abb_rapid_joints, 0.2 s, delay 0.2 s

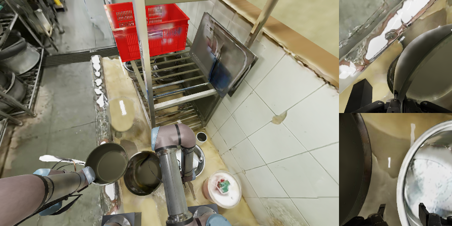R joints 97 -6 122 -210 -102 166, 353 -100 155, 8 -20 -98, 35 -91 22, 56. L joints 120 -66 141 -154 -110 152, 258 419 460, 1 -39 -92, 87 -46 20, 4. Camera 133 -9 1432, 53 -8 -85, -8 -100 4
T_ROB_R: MoveAbsJ [96.6,-6.1,122.2,-209.8,-102.1,166.5], vmax, fine, tool0;
T_ROB_R: g_MoveTo 55.6;
T_ROB_L: MoveAbsJ [119.9,-65.6,141.0,-154.4,-109.9,152.3], vmax, fine, tool0;
T_ROB_L: g_MoveTo 4.4;

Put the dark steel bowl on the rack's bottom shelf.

T_ROB_R: MoveAbsJ [92.8,-10.3,122.1,-203.1,-91.2,163.9], vmax, fine, tool0;
T_ROB_R: g_MoveTo 52.1;
T_ROB_L: g_MoveTo 0.0;
